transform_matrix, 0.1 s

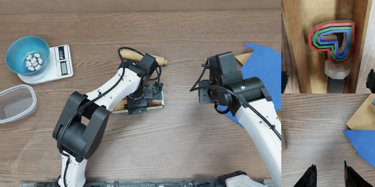R 300 -195 193, 40 0 -92, 0 -100 0, 29. L 323 42 33, -1 0 -100, -100 -9 1, 83. Camera 26 22 900, 36 0 -93, -2 -100 -1
right matrix: 0.916 0.003 0.402 0.300 0.004 -1.000 -0.001 -0.195 0.402 0.002 -0.916 0.193; gripper: 0.029
left matrix: 0.090 -0.996 -0.012 0.323 -0.996 -0.090 0.003 0.042 -0.004 0.011 -1.000 0.033; gripper: 0.083

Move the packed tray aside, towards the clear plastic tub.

right gripper: 0.030
left matrix: 0.106 -0.994 -0.018 0.319 -0.994 -0.106 0.012 0.045 -0.013 0.017 -1.000 0.028; gripper: 0.084
